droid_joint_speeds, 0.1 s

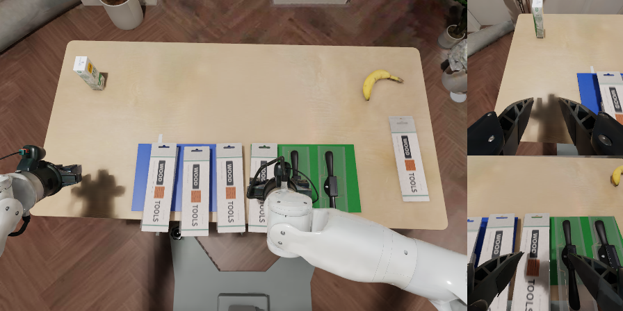R joints -15 -55 -7 -106 130 10 -72, 457 -55 99, 50 1 -86, 3 -100 1, 79. L joints 10 -2 6 -96 -101 43 15, 450 470 140, 50 3 -86, 6 -100 0, 42. Camera 293 32 854, 29 3 -96, 7 -100 -1

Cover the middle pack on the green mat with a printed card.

[0.28, 0.59, 0.12, -0.18, 0.19, 0.58, 0.22, 0.00, 0.00, 0.00, 0.00, 0.00, 0.00, 0.00, 0.00, 0.47]
